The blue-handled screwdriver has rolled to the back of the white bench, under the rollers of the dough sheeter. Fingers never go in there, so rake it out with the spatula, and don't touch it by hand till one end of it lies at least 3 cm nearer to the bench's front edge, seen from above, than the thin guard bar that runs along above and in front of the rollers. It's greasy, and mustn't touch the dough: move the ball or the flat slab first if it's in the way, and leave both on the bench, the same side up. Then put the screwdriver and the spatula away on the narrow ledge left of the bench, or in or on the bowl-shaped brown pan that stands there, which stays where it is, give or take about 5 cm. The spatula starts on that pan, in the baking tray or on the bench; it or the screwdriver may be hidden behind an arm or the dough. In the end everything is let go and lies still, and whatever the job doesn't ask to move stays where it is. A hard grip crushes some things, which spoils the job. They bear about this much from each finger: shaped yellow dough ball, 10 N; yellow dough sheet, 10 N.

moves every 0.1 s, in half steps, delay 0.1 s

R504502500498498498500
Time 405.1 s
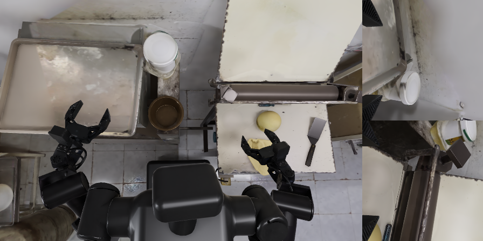C580 R583726281475557578596501529103e580684148 L421693303526529592596501472104e430714179

R506502500496494496500
R514504501493488490500e567470509
R522508502491484485500e587460515
R530514498486478479494
R530514498484474479493
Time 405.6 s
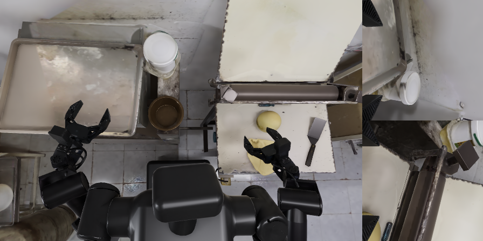C580 R586727281473564572592496538103e592679151 L421693303526529592596501472104e430714179

R534512501484474477491
R536512501484476477494
R536512501484476477493
R538514501484474477495
R546514502484474479493
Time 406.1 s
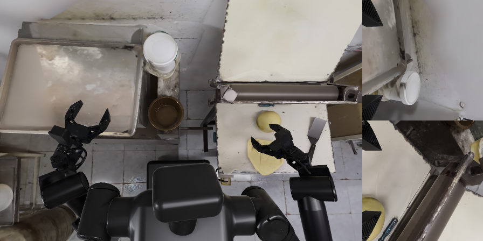C580 R594730281472578555579486560093e611671162 L421693303526529592596501472104e430714179

R554512504484474479495
R563512505484474479493
R565512507484474479494
R569514507486474479492
R569512507486474479494
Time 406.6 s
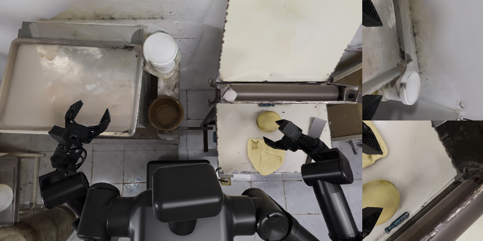C580 R609733282476590537558482579084e624661175 L421693303526529592596501472104e430714179

R567514507484476479493
R563516511484474479495
R555520512484474479493
R551522512484474479495
R545522515484472481493
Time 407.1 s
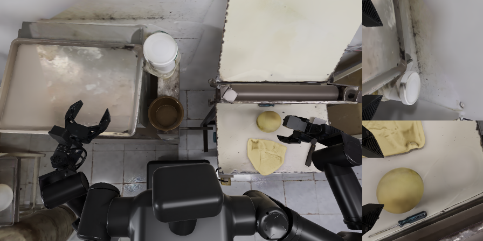C580 R625737285488597520534485593074e631654188 L421693303526529592596501472104e430714179

R543524517484474481495
R525516510491486489500
R519514509491488491494
R525516508489484489495
R525516510491482489500
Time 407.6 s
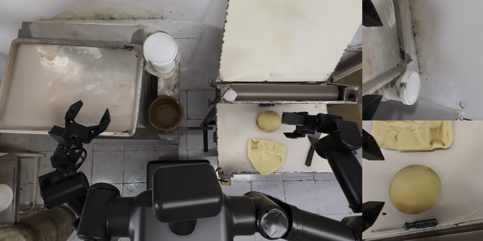C580 R633742288498600509514492599067e634651200 L421693303526529592596501472104e430714179

R516512503493490492500
R512510501494494494500
R512510505494492494500
R512508505496492494500
R510508501496492494500
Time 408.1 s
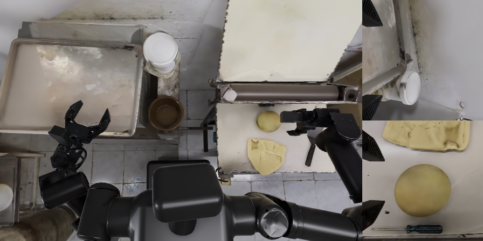C580 R637744290504600504504496600065e635650206 L421693303526529592596501472104e430714179

R510508501496494494500
R506506502
R506506500498496498500
R508506499496494496500
R508504501496496496500
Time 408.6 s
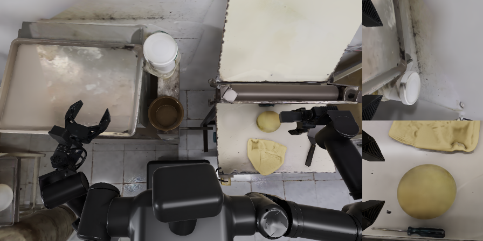C580 R639745291508600501500499600065e635650209 L421693303526529592596501472104e430714179

R502504500
hold
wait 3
R500508502
R500514506
R501528512
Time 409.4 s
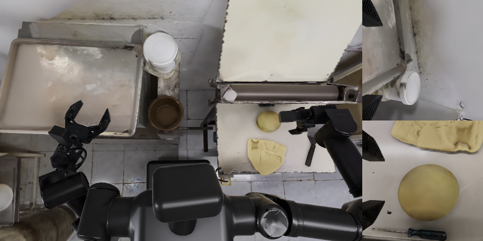C580 R640747291509600500498500600065e635650212 L421693303526529592596501472104e430714179

R501542516500498500500
R499552516
R499558516
R495548514
R491536509498498500500
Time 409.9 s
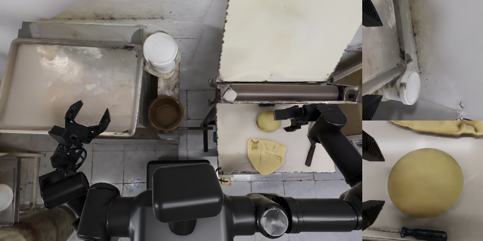C580 R639759296509600501497499600065e635651221 L421693303526529592596501472104e430714179

R482520503
R476510498
R462504499
R452502498
R439502495
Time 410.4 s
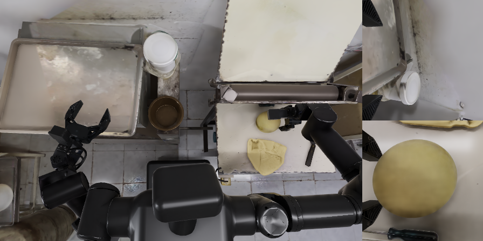C580 R634762297509600501497499600065e634651224 L421693303526529592596501472104e430714179

R433500495
R431500495
R429500495
R431502495
R431502495
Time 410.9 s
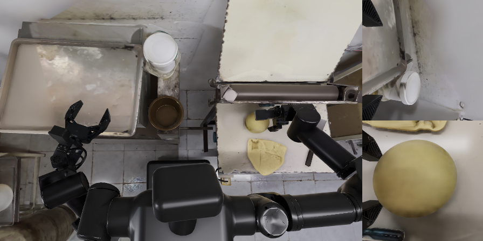C580 R619762296509600501497499600065e633651226 L421693303526529592596501472104e430714179

R431500495
R431500495
R437500495
R443500494
R458500495
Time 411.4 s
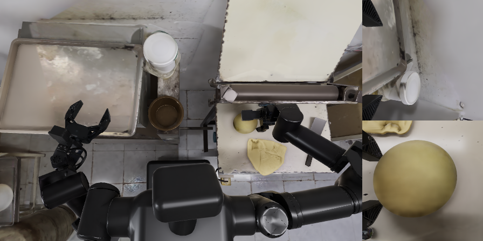C580 R604762295509600501497500600065e632651232 L421693303526529592596501472104e430714179

R468500498
R486496497
R496492496
R511478489
R521466486
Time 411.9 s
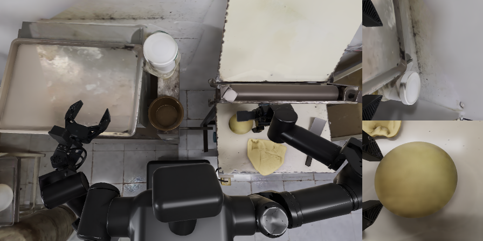C580 R600761294509600500496500600065e632651233 L421693303526529592596501472104e430714179

R527462486
R527460486
R519470490
R512478497
R504488500
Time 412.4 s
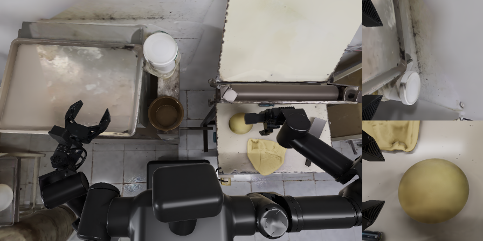C580 R606753290509600500496501600065e634650222 L421693303526529592596501472104e430714179

R502494504
R500496504
R500496504
R500498502
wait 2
R504498500502502502500
R508498497504506504500
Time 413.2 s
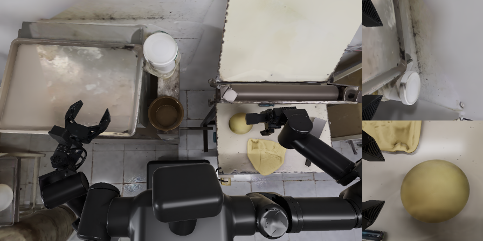C580 R607752290508600501497500600065e635651220 L421693303526529592596501472104e430714179

R517498491511514507495
R523496484515518513495
R530496478517522517500
R536494477521526516500
R538494475521528516500
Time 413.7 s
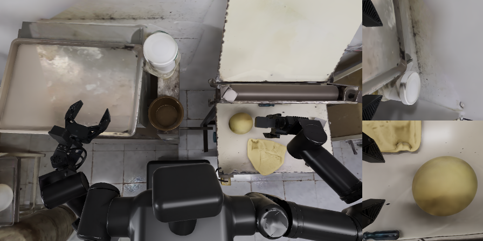C580 R612751287499599513512487598061e635652205 L421693303526529592596501472104e430714179

R538496473521528518500
R538496475521526518500
R540496475519528517500
R540496475519528517500
R540496475521528518500
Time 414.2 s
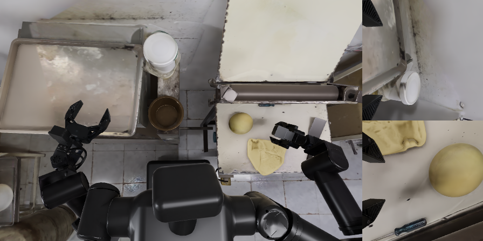C580 R622749282490593534538472588061e628655181 L421693303526529592596501472104e430714179

R542498473521528516500
R542498471521528516500
R542498469519530517500
R546500468519532515500
R542498471521530512495
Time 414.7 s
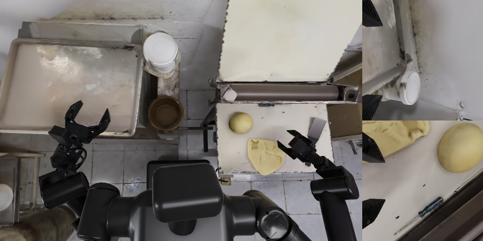C580 R632748275488583555563464569061e618660164 L421693303526529592596501472104e430714179

R542498469519530513495
R542498467519530515495
R542498469521530514500
R544500471521530514500
R542500473521528514500
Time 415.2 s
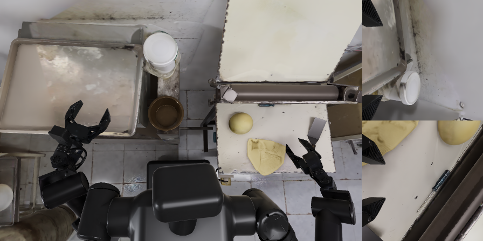C580 R643746268495569572582462542056e606667155 L421693303526529592596501472104e430714179

R542502475521528516500
R542504477521528516500
R543506481523528516500
R543506481523528516500
R545508480523526516500
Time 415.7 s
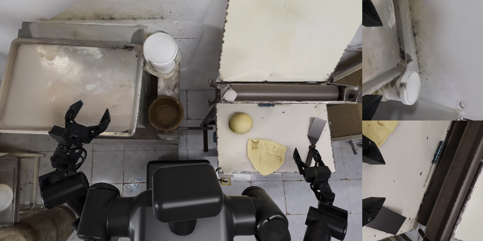C580 R654746262506553584594469513055e596677152 L421693303526529592596501472104e430714179

R543506483523526516500
R543506483523526516500
R541506481523526516500
R539506483521524516500e493522513
R531506488517520513500e501512510
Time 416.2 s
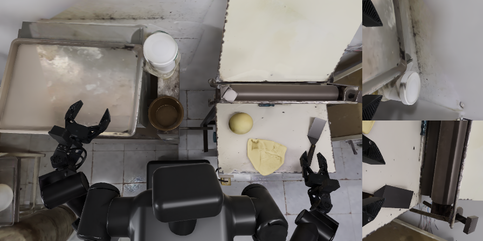C580 R666747257520536591598484484055e590687155 L421693303526529592596501472104e430714179

R523508488513516509500
R512504495508508505500
R512504495506506506500
R514502495506508506500e508498503
R514502495506508506500e510496501
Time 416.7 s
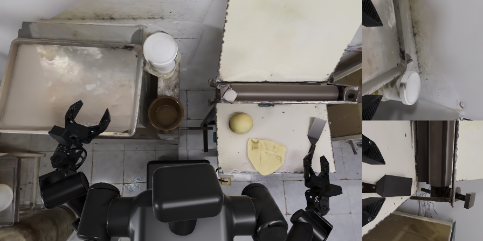C580 R671747255528529592596493472055e589690157 L421693303526529592596501472104e430714179

R508506493504506506500
R509504491504506504500
R506502498
R506502498504504504500
R508502495506506504500e510494501
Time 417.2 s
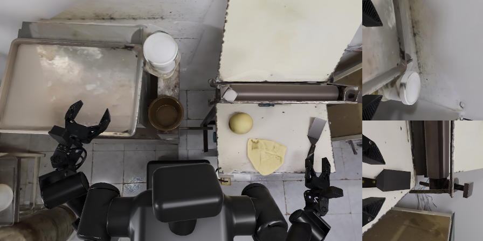C580 R673748253532526591595498468055e590690157 L421693303526529592596501472104e430714179

R506502496504506502500e514490499
R498508498
R498504498
hold
hold
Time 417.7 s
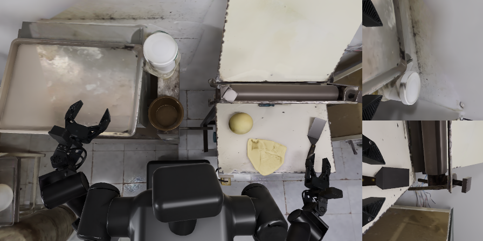C580 R674748253534524591594500465055e591690158 L421693303526529592596501472104e430714179

R500506498500500502495
R500510498500500502495
R500520498500500500494
R498528500
R496538500500500500495e508518519
R496544500e510520523
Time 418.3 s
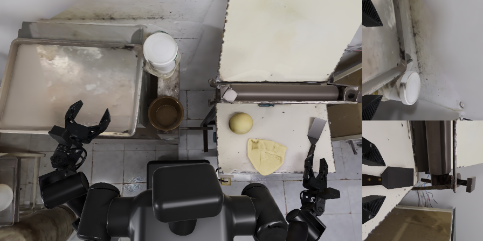C580 R674753252534524591594500465049e591692160 L421693303526529592596501472104e430714179

R496544500498500502495
R496536500
R498522502
R498516502
R498508502502498500460
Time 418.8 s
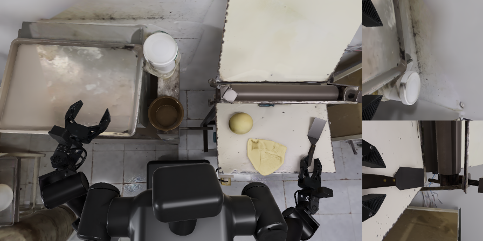C580 R674761252534525591593500464044e592696164 L421693303526529592596501472104e430714179

R498504502502498500460
R502500502500500500468
R500500502500500500477
R500500502500500500477
R500500500500500500477
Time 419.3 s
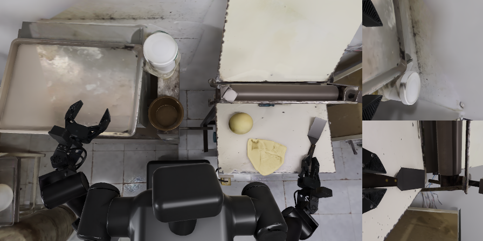C580 R673762252534524591594500465025e592697165 L421693303526529592596501472104e430714179

R500498500
R500496500
R500480500
R500464500
R502450498
R502446496e509452463
R502456496e512458471
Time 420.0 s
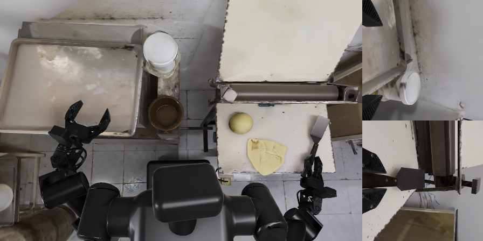C580 R674754252534524591594501465025e593692161 L421693303526529592596501472104e430714179

R496474498
R498488498
R500494498
hold
hold
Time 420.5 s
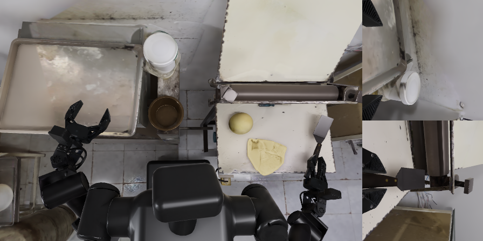C580 R673749252534524591594500465025e594685156 L421693303526529592596501472104e430714179

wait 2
R498494502496500500490
R492490505492500501490
R477480514486496501490
R467472519480492504490
R456462524474488504490
R452458524470490502490
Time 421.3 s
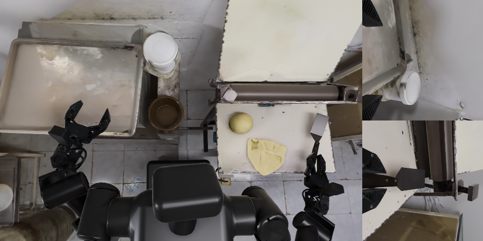C580 R669745255531536588594499467025e597675152 L421693303526529592596501472104e430714179

R448456526468488502490
R448456528468488504490
R450456528468488502490
R450456528468488502490
R450456528468488502490
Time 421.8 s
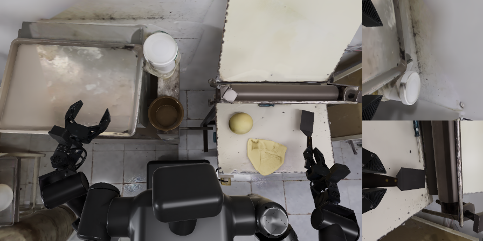C580 R656735262523561576597495475025e605649151 L421693303526529592596501472104e430714179

R452456528468488502490
R452456530470488502490
R454454530470488502490
R456454529470488502490
R458454531470488500490
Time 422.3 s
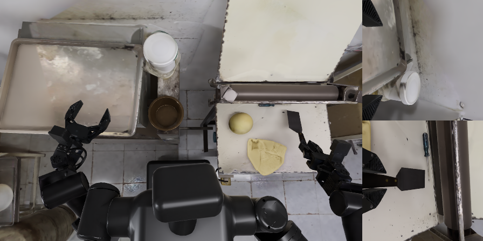C580 R644725268513581557599495485025e614631161 L421693303526529592596501472104e430714179

R458454533470488500490
R458454533470488502490
R463454535470490502490
R463454535472490500490
R466460533476490500490
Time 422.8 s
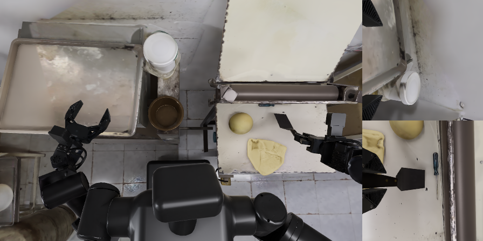C580 R631715274505595532600496495025e625623181 L421693303526529592596501472104e430714179

R470466526478492502490
R479478520484494501490
R489486515490496501490
R496494506
hold
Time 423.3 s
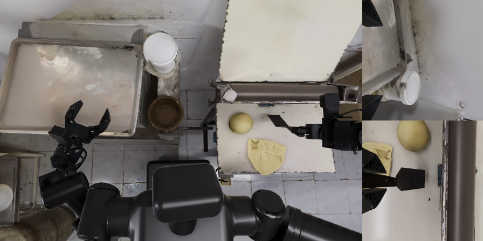C580 R625708279503598517600497501025e630621198 L421693303526529592596501472104e430714179

hold
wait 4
R500506506502500500490
R499510514504500502490
R496520530510500501490
R497528544514500501490
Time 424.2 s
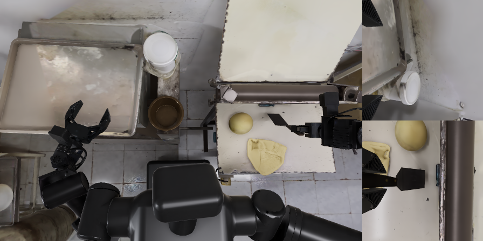C580 R625710282503598519600497501025e631623200 L421693303526529592596501472104e430714179

R494526547510498503490
R494520549506500502490
R496512550
R496508546
R497508540494500500490
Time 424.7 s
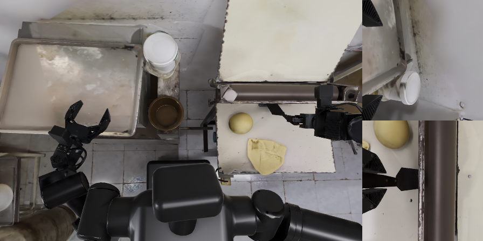C580 R625715295503597526600497500025e633632208 L421693303526529592596501472104e430714179

R497508536488500501490
R495510535486498503490
R495510533486500503490e493600589
R492510527486502503490
R492514521488500505490
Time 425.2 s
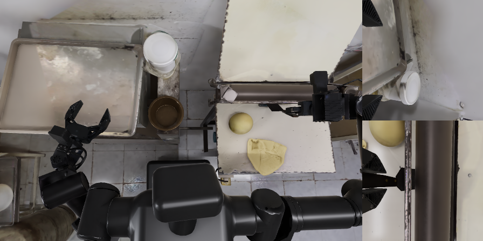C580 R625717301503599513600496501025e634646224 L421693303526529592596501472104e430714179

R499502508494498500490
R504496494
R504500474
R503502460
R504504448
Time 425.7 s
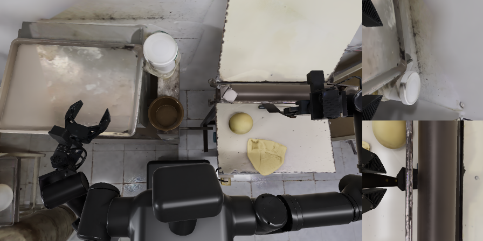C580 R624719297502600510600498501025e634645224 L421693303526529592596501472104e430714179

R503504442
R503504438
R503504438
R503504440e500488446
R501502442e498492448
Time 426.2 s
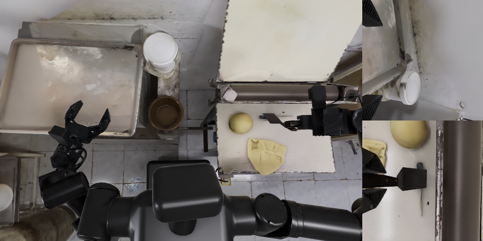C580 R625720284502600509600497501025e635640211 L421693303526529592596501472104e430714179

R499500458
R500500470
R501492482
R501484490504500502490
R499462492514500501490
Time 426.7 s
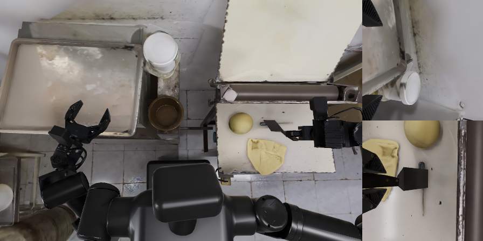C580 R625719275502600509600498501025e634638201 L421693303526529592596501472104e430714179

R501444488520500500490e482470427
R501450492518502501490e481470437
R503464490512502497490
R500484494506500500490
R502494502
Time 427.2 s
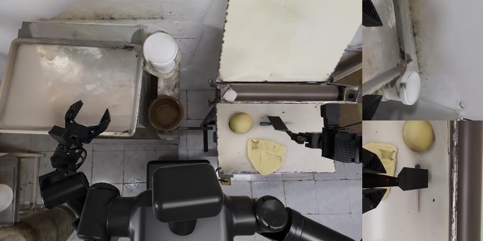C580 R625709273502598522600498501025e631634189 L421693303526529592596501472104e430714179

hold
hold
hold
R494498496504498502490
R487498493506496504490
R475496486513492509490
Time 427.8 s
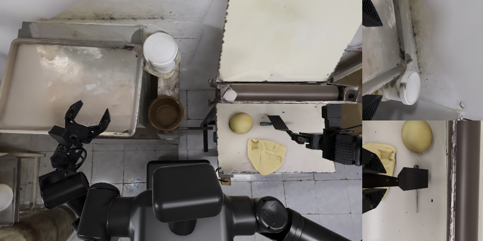C580 R624709272501597524600499502025e630635186 L421693303526529592596501472104e430714179

R465494483519488515490e472520426
R454492477525486518490e456532405
R450492470527484518490
R444492470530482520490
R442490476530482522490e420554406
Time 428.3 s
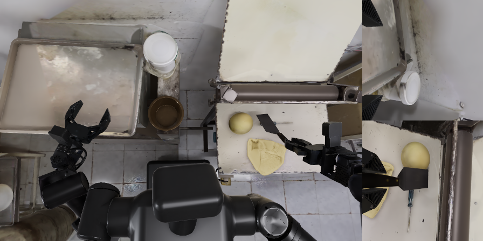C580 R613708265481589542598513518025e618645164 L421693303526529592596501472104e430714179

R442490474530484522490e411538411
R447496464526484522490
R443496468526484522490
R444496470528484522490
R443496468528484524490
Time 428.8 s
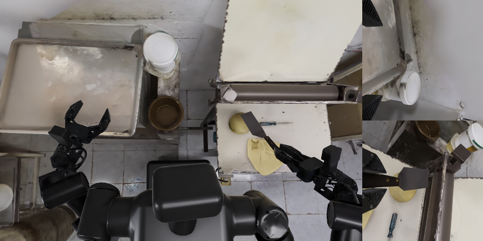C580 R600705259459572556590523537025e598655147 L421693303526529592596501472104e430714179

R445496468526484524490
R446498476524486520490
R446500482523488518490
R441506493519492515490e457498487
R440514501513498511490e469482488
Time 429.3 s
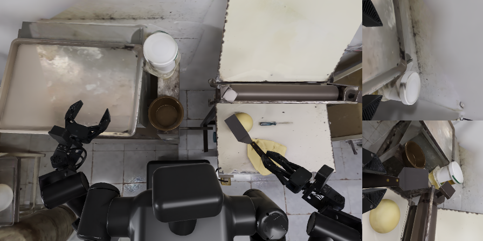C580 R585705253440548564579526555025e580663140 L421693303526529592596501472104e430714179

R434522503507498508490
R433524511504500504490
R429520518504500504490e494478494
R429518518506500504490e504468496
R429526510502498504490
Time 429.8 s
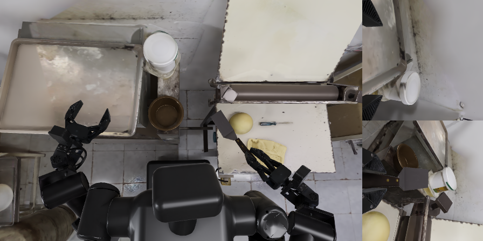C580 R570711256439543567579525556025e575660138 L421693303526529592596501472104e430714179

R429524514504498506490
R429518518506500506490e512490501
R429516520506502504490e524484502
R427522510504498504490
R429520516504498506490
